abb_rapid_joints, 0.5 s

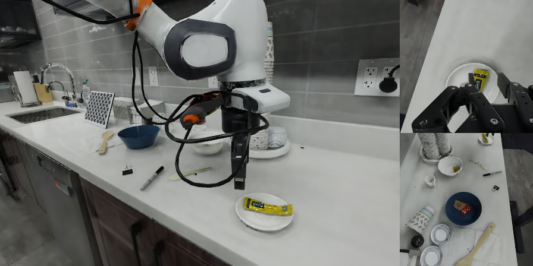R joints -33 22 -5 -108 6 132 25, 508 -384 85, 5 3 -100, 91 41 6, 41. Camera 136 -576 337, 74 59 -32, 61 -79 -5
MoveAbsJ [-33.4,21.7,-4.9,-107.8,5.6,131.7,25.2], vmax, fine, tool0;
g_MoveTo 40.5;

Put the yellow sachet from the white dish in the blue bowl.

MoveAbsJ [-34.7,28.8,-6.6,-98.8,6.3,129.7,29.5], vmax, fine, tool0;
g_MoveTo 40.0;
